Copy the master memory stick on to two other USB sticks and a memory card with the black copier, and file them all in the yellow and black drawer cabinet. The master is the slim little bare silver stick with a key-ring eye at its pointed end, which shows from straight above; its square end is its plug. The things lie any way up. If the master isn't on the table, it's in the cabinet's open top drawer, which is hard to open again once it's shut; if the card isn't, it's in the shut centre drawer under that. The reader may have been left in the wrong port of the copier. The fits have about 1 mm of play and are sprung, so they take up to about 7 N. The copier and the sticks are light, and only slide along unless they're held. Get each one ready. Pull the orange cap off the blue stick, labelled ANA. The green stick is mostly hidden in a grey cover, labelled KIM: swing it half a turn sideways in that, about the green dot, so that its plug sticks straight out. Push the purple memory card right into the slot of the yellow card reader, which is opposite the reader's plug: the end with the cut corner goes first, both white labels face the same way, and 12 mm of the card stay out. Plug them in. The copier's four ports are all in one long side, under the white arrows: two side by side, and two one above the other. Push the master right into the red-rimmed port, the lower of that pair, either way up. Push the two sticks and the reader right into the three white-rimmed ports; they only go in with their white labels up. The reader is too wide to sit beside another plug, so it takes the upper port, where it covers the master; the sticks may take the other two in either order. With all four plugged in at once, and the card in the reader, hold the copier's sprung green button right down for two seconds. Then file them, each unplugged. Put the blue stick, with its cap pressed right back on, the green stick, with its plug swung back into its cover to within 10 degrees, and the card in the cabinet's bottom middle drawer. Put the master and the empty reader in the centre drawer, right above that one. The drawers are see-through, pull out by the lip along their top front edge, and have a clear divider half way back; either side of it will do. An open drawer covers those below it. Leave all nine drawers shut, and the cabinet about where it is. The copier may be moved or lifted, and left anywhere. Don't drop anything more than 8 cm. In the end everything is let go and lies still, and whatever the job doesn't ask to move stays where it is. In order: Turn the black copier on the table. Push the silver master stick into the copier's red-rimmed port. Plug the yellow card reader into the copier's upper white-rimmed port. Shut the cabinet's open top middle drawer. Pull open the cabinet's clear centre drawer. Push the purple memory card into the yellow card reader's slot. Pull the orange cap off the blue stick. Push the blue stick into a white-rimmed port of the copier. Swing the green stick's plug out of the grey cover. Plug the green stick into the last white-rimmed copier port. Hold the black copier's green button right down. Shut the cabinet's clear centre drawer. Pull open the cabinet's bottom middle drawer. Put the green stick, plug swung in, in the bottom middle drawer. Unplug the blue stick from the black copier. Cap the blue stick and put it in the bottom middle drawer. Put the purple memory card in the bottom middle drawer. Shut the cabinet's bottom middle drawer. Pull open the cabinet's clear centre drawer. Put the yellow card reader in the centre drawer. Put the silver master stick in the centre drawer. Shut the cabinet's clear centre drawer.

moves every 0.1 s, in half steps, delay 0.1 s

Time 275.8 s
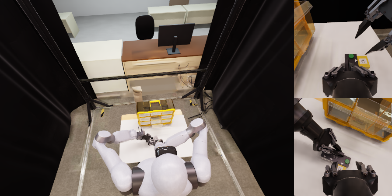C551 R521824361500587549590479538059e601727353 L517838371576564504507498400013e411724326

R499538487479530513500
R500534489482528512500e509506495
R499530491486524512500e507498499
R502522496490518509500
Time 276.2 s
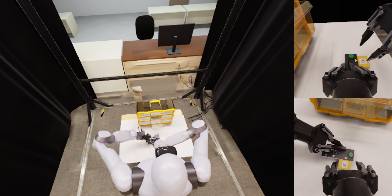C551 R520831357499594535598494519059e604730351 L517838371576564504507498400013e411724326

R505514498494510504500
R503512499494508504500
R500514496493510506500e504496500
R502514496491512505500e503496499
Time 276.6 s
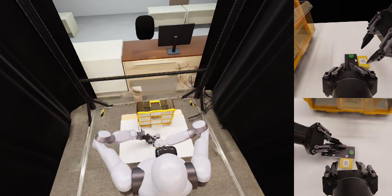C551 R520834356498595531599498513059e605731351 L517838371576564504507498400013e411724326

R503514497494512504500
R502514501494512504500
R502512496494508504500
R502506501
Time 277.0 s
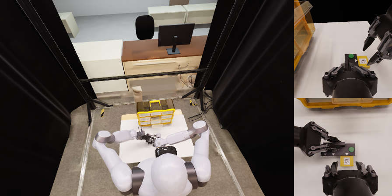C551 R520836355497596526600502506059e606731350 L517838371576564504507498400013e411724326

R502502501
R502502501
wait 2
R503512503
R501520507
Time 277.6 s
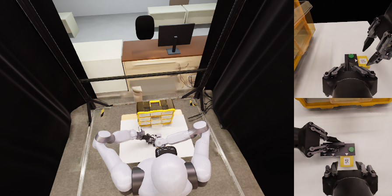C551 R520837355496597526600503505059e607732350 L517838371576564504507498400013e411724326

R503522508
R502518505
R499512502
R499512502
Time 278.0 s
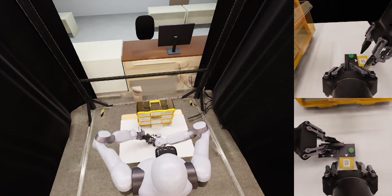C551 R521840356496597526600503504059e606733349 L517838371576564504507498400013e411724326

R498514504
R501518503
R501514503
R502506501499498497477
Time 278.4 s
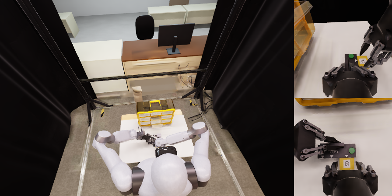C551 R520843357496597526600503504059e606734349 L517838371576564504507498400013e411724326

R499502502500498500477
R499500502500500500484
R499500502500500500489
R499500502500500500489
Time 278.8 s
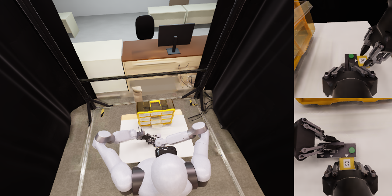C551 R520844357496597525600502505048e606734349 L517838371576564504507498400013e411724326

R499500502500500500489
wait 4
R500500489
R502500479
R501500470
R502500464
R501478466
